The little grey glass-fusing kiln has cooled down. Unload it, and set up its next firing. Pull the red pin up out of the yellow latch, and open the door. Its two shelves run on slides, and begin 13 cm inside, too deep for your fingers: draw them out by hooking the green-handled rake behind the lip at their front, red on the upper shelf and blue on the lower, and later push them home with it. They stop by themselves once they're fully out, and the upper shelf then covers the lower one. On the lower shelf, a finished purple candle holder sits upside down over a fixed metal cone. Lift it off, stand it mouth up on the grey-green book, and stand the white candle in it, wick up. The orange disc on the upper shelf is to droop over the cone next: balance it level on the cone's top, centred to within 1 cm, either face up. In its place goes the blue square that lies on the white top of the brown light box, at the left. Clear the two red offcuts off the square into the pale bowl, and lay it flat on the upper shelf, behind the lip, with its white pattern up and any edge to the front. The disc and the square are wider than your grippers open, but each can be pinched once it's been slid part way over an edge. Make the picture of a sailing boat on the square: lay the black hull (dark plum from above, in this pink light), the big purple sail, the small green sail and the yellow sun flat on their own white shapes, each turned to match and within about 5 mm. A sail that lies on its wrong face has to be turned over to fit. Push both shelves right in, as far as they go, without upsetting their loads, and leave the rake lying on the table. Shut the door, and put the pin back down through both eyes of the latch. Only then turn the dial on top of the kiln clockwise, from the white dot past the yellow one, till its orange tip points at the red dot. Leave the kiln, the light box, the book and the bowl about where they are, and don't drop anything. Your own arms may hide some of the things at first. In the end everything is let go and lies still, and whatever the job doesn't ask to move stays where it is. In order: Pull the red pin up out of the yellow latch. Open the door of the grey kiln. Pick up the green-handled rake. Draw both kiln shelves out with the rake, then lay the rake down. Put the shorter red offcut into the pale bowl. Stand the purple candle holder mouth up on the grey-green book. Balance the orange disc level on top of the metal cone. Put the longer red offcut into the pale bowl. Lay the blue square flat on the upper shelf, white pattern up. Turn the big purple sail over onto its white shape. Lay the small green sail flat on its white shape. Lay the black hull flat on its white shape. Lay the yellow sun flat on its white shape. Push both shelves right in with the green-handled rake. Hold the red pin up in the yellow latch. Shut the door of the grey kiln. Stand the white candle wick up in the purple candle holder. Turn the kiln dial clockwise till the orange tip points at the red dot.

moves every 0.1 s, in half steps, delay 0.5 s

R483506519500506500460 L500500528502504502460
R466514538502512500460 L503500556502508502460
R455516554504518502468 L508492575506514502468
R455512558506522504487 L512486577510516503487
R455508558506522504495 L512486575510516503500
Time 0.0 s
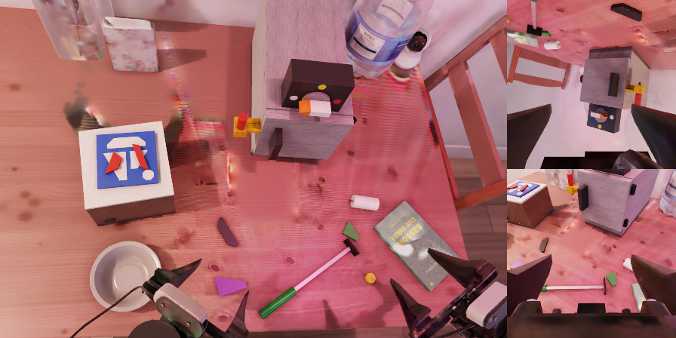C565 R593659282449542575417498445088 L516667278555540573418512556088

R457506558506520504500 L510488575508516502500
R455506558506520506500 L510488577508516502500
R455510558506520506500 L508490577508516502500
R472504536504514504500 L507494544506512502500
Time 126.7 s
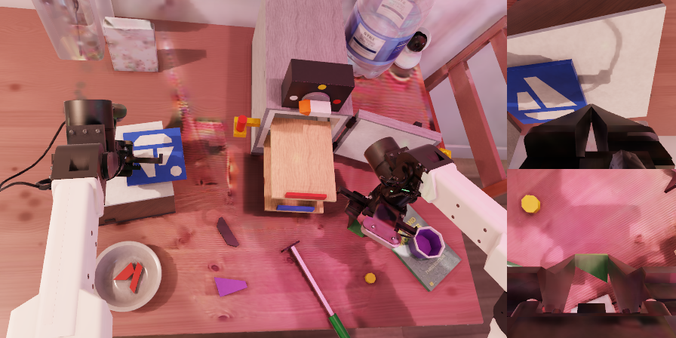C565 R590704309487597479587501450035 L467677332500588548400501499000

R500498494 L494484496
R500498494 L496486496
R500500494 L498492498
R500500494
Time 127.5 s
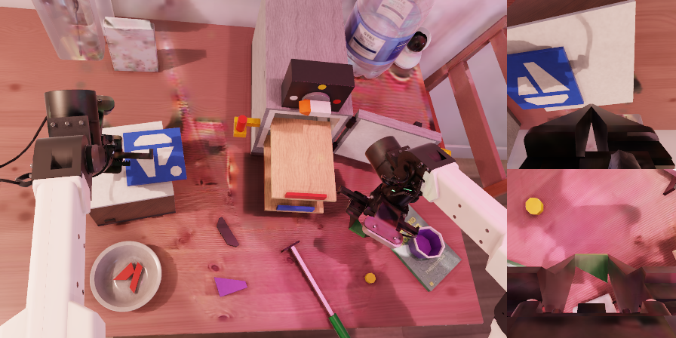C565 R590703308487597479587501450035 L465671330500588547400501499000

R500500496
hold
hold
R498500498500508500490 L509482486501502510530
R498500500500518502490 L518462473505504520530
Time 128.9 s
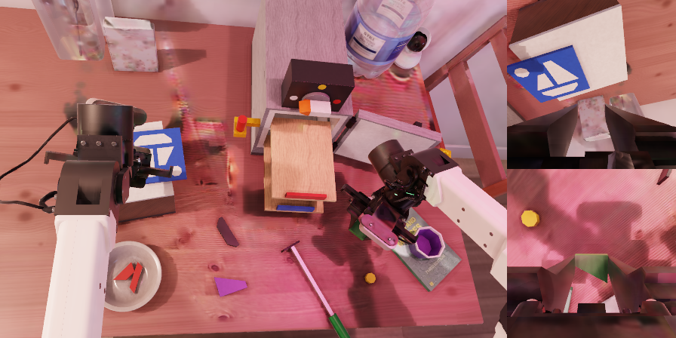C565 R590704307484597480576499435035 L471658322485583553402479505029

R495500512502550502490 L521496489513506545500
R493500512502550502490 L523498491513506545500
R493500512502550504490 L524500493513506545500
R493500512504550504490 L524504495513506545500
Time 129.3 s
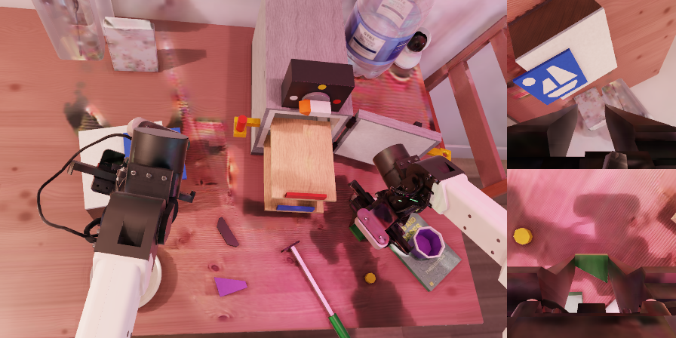C565 R590705307479597486555499417035 L477653315468575558412454510029

R493500512504550502490 L524508497515506545500
R493498514504550502490 L524512499516508543500
R495500516504548502490 L526518503516508543500
R497500516504548500490 L530524508516506543500
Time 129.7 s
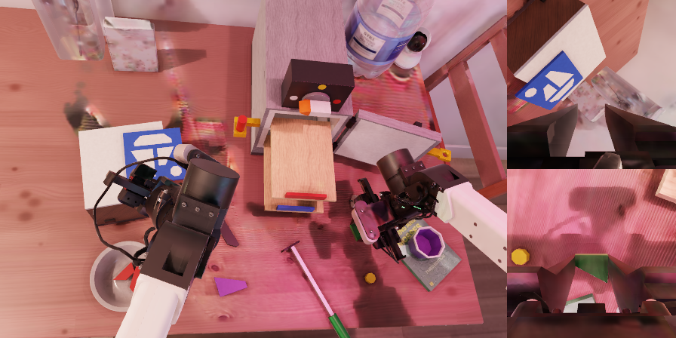C565 R590706308477597492528499404035 L483653312453560564429431512029

R497500516504546500490 L531538514516506541500
R495498516504544500490 L529546518514506537500
R497498514504534502490 L521534517513504527500
R497504514506528502490 L521534519513502523500
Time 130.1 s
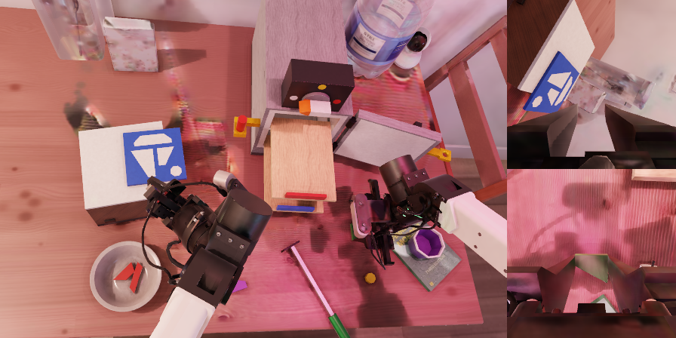C565 R590706308475597499499499400035 L488658312443541571452413512029

R497512514506524500490 L523544521513502523500
R497516514506522500490 L525554519511504527500
R495522514506514500490 L523548519511504525500
R497526514504508500490 L519538515511504521500
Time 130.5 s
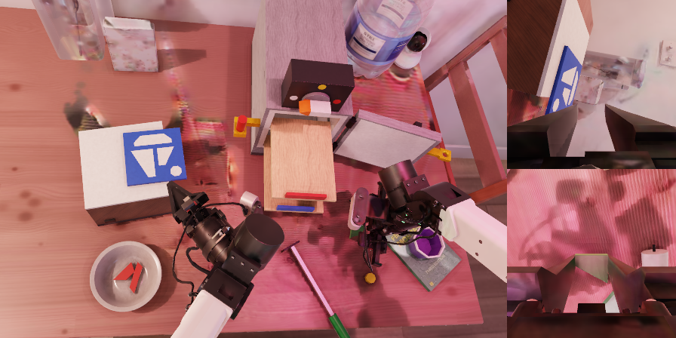C565 R590707308477597505473498404035 L494668314440522577476403509029

R497516512504504500490 L512520507509502513500
R497504512506502500490 L506500500508500504500
R497500512506502500490 L500492498
R499498512506502500514 L498498496
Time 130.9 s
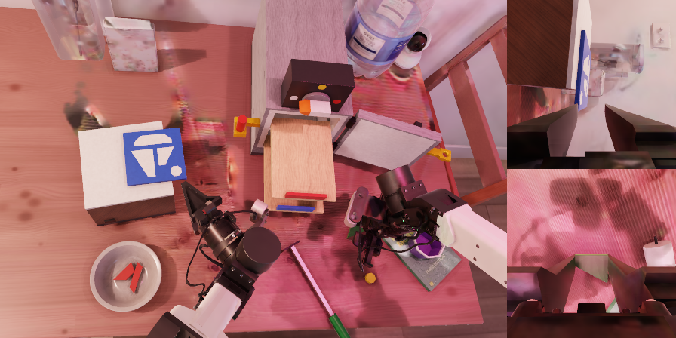C565 R590710308478597508461499408035 L499679319440509580493400506029

R499498510504502500513 L498502496
R499498510504502500510 L498502496
R499498510 L498502496
R499498510 L498502496
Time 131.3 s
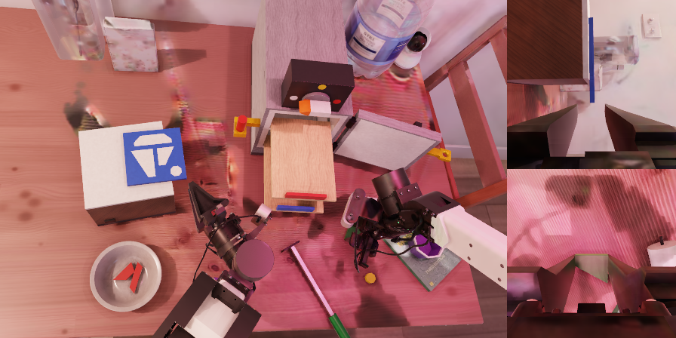C565 R590713309478597509459499409035 L501683321441501581502400502029

R499498510 L498502496
R499498510
R500498508
R500498506
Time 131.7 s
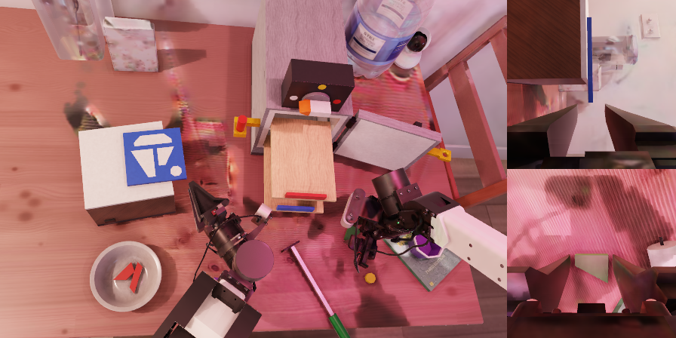C565 R590713309478597509459499409047 L501682321441500581502400502029

hold
R500484502
R500470502
R502464500
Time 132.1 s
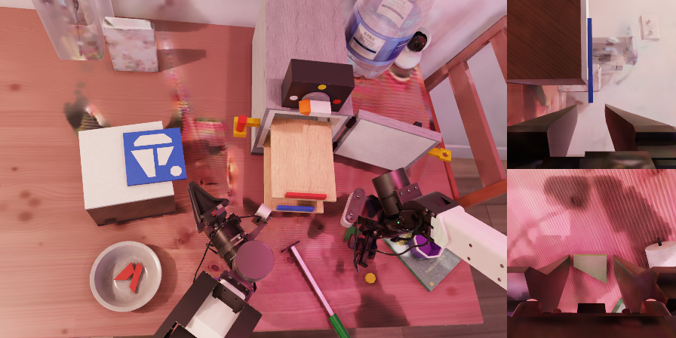C565 R590713309478597510459500409047 L501682320441500580502400501029

R502478498
R502484498
R502484498
R502480500
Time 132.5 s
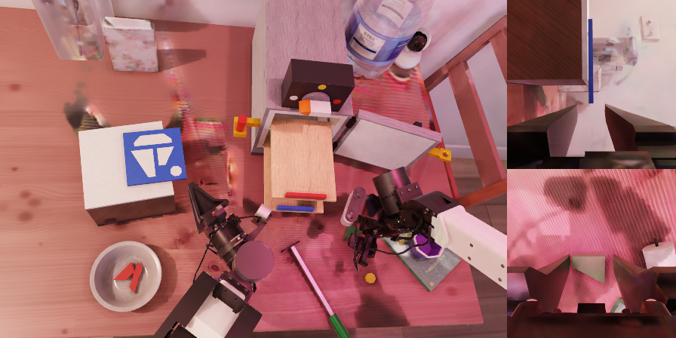C565 R590712310478597511459500409047 L501683320441500580501400501029

R502480498
R504482498
R504482498
R502486500
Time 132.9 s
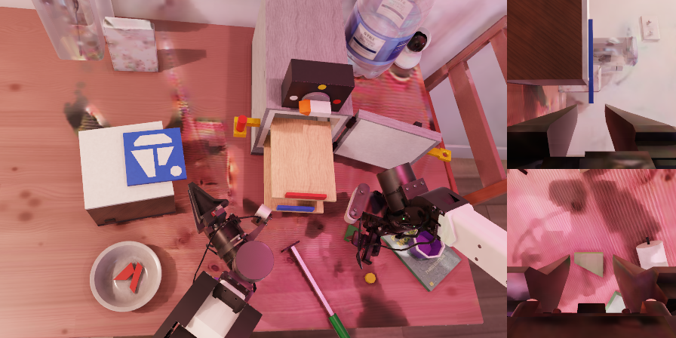C565 R590707310478597510459500409047 L501683320441500580501400501029

R500490500
R500494500
hold
hold
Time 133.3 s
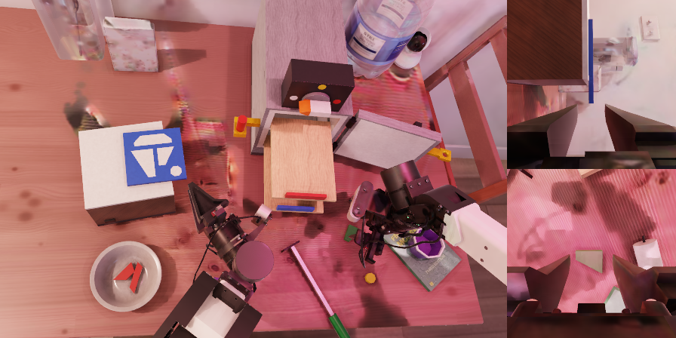C565 R590704309478597511459500409047 L501683320441500580501400501029

L487500515
L476500533
L472500540
L478500537
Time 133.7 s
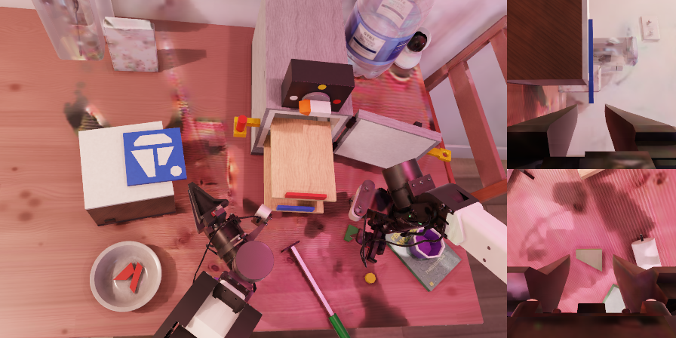C565 R590703309478597510459500409047 L501683320441500580501400501029

L491500522
L499500510
L504500504500502500470
L502500504500502500470
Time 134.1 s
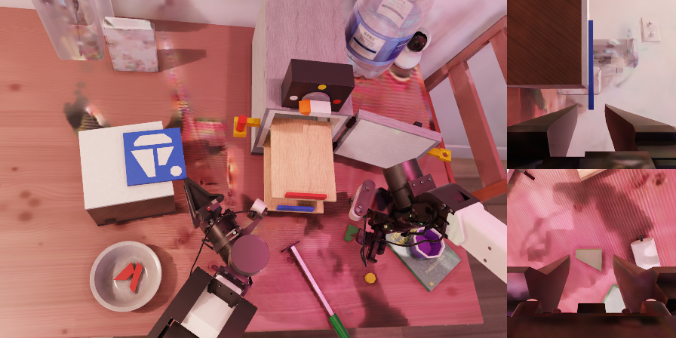C565 R590703309478597511459500409047 L498683323440500580501400501029

L502500502500502500484
L502500502500502500495
L502500502500502500495
L502500502500502500495
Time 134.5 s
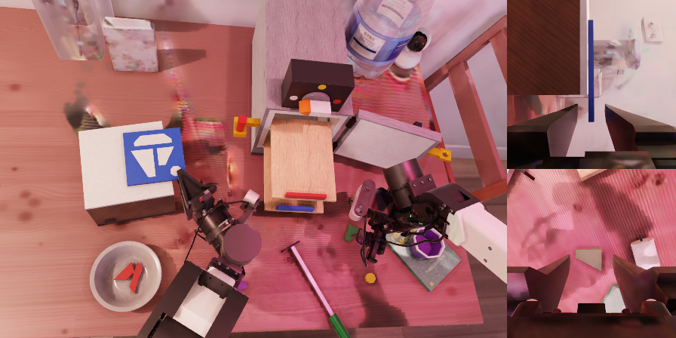C565 R590703309478597511459501409047 L496683327440500580501400501023

L502490502
L502482502
L500466502
L498454500
L498448500
L498448500
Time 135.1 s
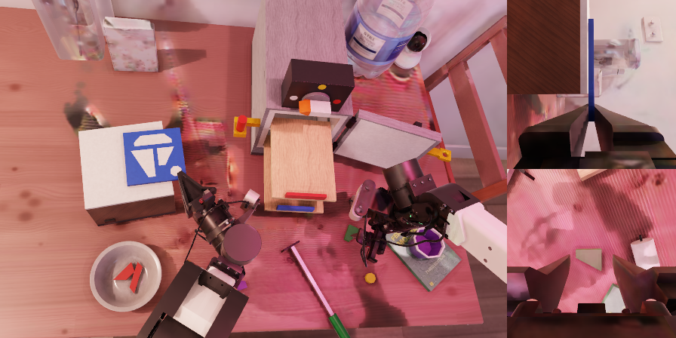C565 R590703310478597511459501409047 L496683327440500580501400501006

L500466502
L500484502
L500496500
L500494500
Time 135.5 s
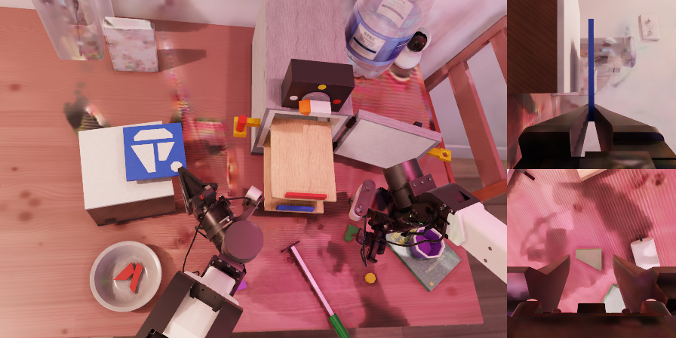C565 R590703310478597511459501409047 L496677327441501581501400502006

L500494500
L498494500
L498494500
L500494500
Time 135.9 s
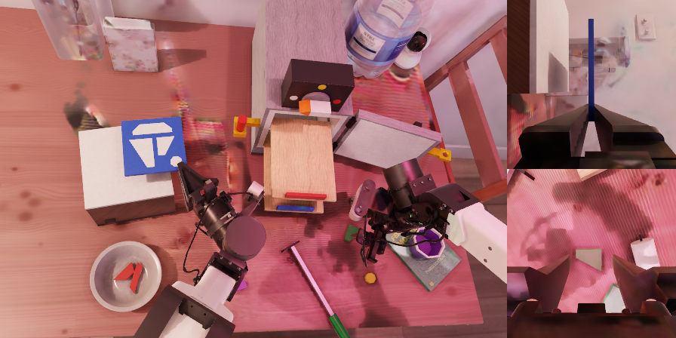C565 R590703310478597511459501409047 L496672327441501581501400502006

L500494500
L498494500
L498494500
L500494500
L500494500
L502488496502506498495
L506484494502514498495
L515476489502526498495
L519472487504534498495
L523468485504540498495
L527468486504542498495
L529470488504542498495
L531476490504544500495
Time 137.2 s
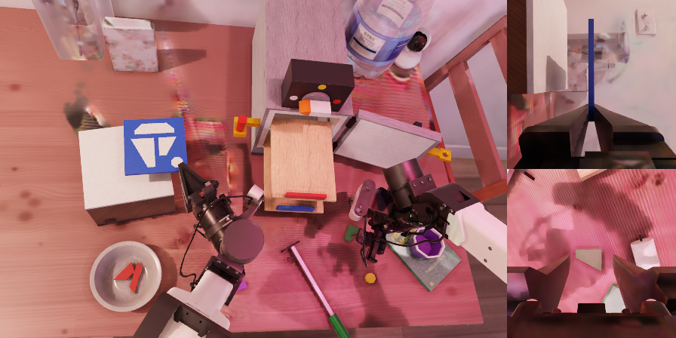C565 R590703310478597511459501409047 L497671326446501584501400502006

L533480490504544500495
L533480492504544500495
L535482492504544498495
L537482492504544498495
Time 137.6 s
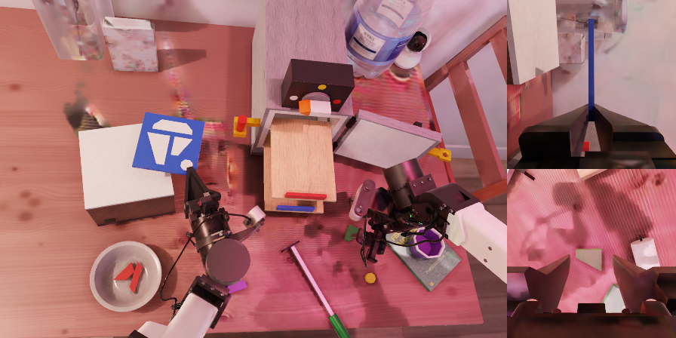C565 R590703310478597511459501409047 L501667323469501595501400501006

L537486492504544498495
L537486492504544498495
L537486492504546500495
L537486490504546500495
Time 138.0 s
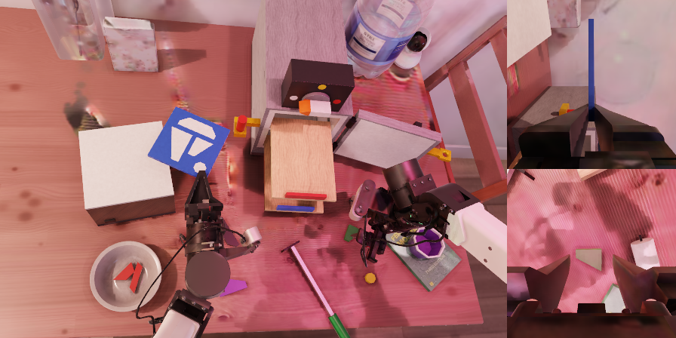C565 R590703310478597511459501409047 L507665320497501600501400501006

L537488490504544500495
L539488492504544498495
L538490494506544498495
L538492494506546498495
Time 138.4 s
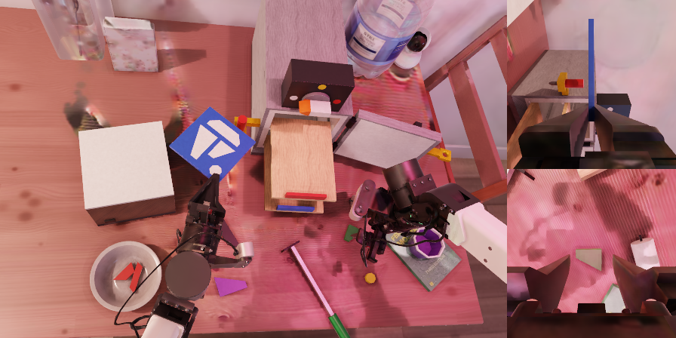C565 R590703310478597511459501409047 L513664319525501597500400501006

L538492496506546498495
L538494496506544500495
L538504498506544500495
L538510500504544500495
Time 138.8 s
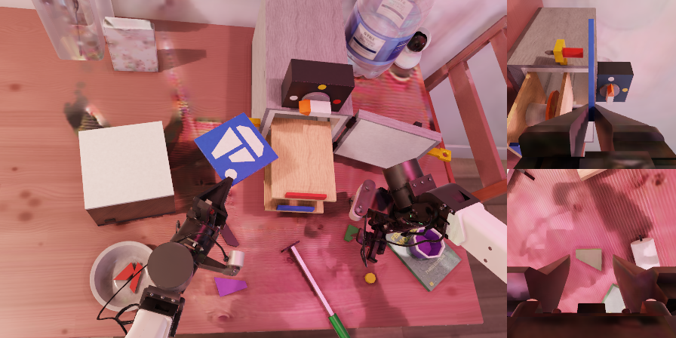C565 R590703310478597511459501409047 L519664318551501586500400501006

L538512502504540500495
L532510506504532500495
L526510507504526500495
L514504503504514500495
